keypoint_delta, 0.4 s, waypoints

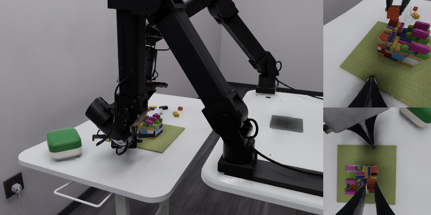R -73 318 887, -13 91 -39, -92 4 39, 15. L -105 394 796, -1 56 83, 100 -1 2, 0. Camera 409, 0 34 94, 100 0 0

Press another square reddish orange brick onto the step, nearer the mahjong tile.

R495514497504499500513500494 L500500500500500500500500500
